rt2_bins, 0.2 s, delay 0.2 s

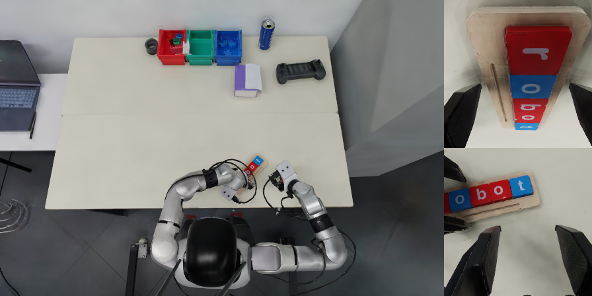R 285 -213 87, 56 42 -72, 59 -80 -1, 48. L 280 -98 15, 25 -21 -94, 66 75 0, 76. Camera 46 -23 1127, 31 1 -95, 2 -100 -1

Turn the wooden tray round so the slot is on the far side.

0 128 128 128 128 128 128 102 129 128 128 129 127 128 77
